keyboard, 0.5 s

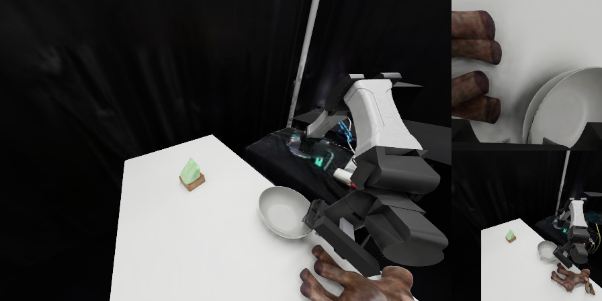R 237 410 192, -41 91 4, -64 -32 70, 41. Camera 458, -3 55 83, 100 5 0

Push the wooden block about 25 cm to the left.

> a19 r77 w16 k4 q3 j1 x1
